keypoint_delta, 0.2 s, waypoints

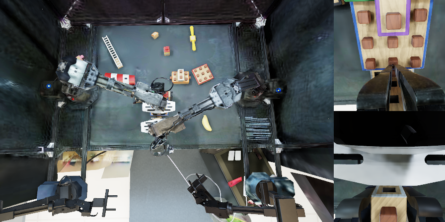R -33 919 113, -1 98 22, 100 1 2, 31. L -33 944 173, 0 100 1, 100 0 2, 0. Camera 1035, 1 98 19, 100 -1 0

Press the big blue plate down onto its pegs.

R500511502520502501497499500 L498526499487500504487498504
